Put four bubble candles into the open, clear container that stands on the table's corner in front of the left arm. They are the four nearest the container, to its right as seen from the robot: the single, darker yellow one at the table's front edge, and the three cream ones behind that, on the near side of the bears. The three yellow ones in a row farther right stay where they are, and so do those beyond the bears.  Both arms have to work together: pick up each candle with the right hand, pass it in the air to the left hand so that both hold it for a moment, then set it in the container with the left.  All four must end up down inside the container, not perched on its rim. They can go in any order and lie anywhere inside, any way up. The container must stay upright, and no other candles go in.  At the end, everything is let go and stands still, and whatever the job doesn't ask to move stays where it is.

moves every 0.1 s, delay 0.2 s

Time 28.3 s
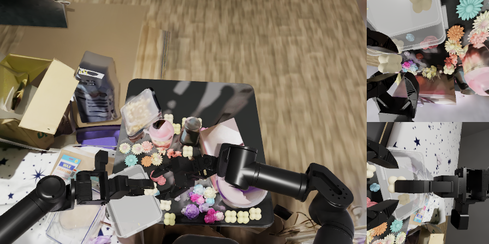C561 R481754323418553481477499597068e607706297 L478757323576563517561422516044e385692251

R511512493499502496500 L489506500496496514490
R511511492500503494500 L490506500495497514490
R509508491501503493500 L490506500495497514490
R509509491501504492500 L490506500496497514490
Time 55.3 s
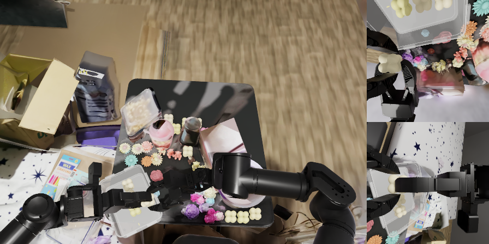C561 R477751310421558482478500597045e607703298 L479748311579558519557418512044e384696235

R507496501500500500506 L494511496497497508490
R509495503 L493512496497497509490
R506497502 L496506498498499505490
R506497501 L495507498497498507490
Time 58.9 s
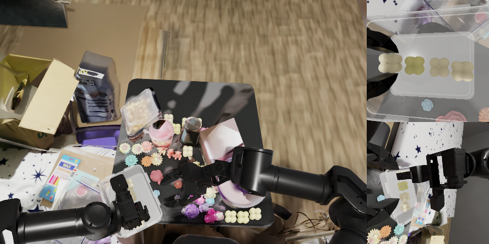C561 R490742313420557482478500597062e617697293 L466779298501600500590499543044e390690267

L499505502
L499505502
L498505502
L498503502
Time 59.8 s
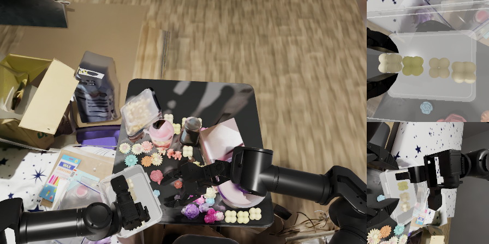C561 R490742313420557482478500597062e617697293 L466782298501600500590499543044e390691268

hold
hold
L500500501500499500514
L501500500500500500512
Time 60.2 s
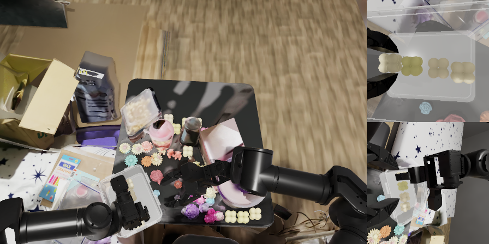C561 R490742313420557482478500597062e617697293 L466782298501600500590499543044e390691268

L501500499500500500510
L502500499
L502494499
L502488499
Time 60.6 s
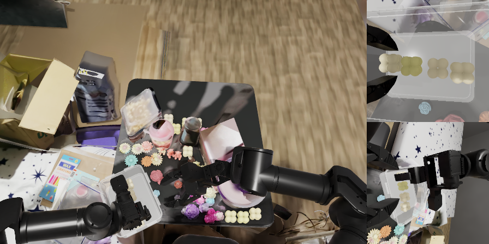C561 R490742313420557482478500597062e617697293 L466782298501600500590499544054e390691268

L501484501
L501484501
L501484501
L501484500
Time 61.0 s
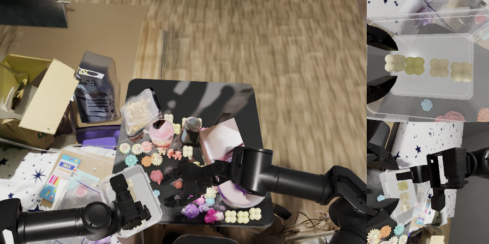C561 R490742313420557482478500597062e617697293 L466778298501600500590499544055e390690267

L501484501
L502486501
L502486501502500497500
L501485501503500494500
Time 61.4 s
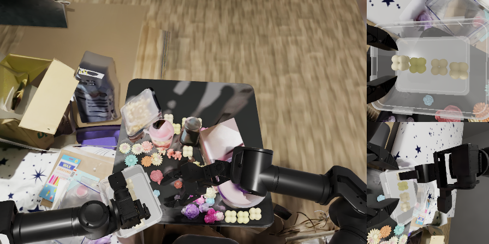C561 R490742313420557482478500597062e617697293 L466772297501600500590499544055e389689265

L501485501504500493500
L501485502504500493500
L501484501504500493500
L501484502504499493500
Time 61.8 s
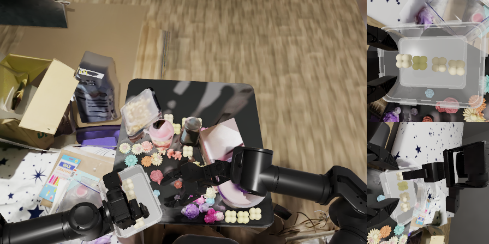C561 R490742313420557482478500597062e617697293 L467766297509600503590491543055e386690257

L501491501503499496500
L501497501
hold
hold
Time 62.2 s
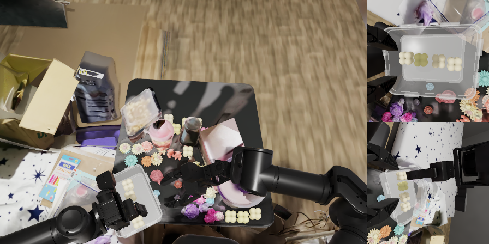C561 R490742313420557482478500597062e617697293 L467762298516598507588483543055e384692248

hold
hold
hold
hold
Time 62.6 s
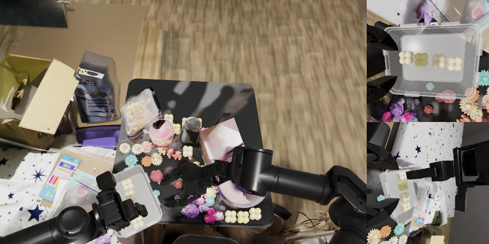C561 R490742313420557482478500597062e617697293 L467762298516598507588482543055e384692248

hold
hold
hold
hold
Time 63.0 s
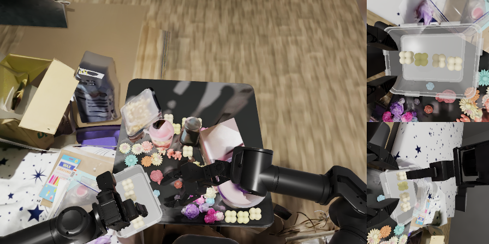C561 R490742313420557482478500597062e617697293 L467762298516598508588482543055e384692248

hold
hold
hold
hold
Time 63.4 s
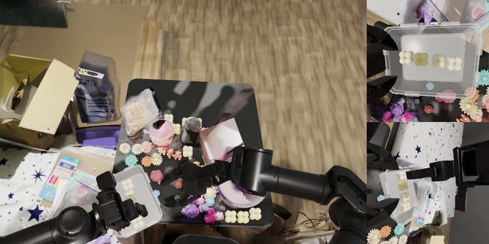C561 R490742313420557482478500597062e617697293 L467762298516598508588482543055e384692248

done
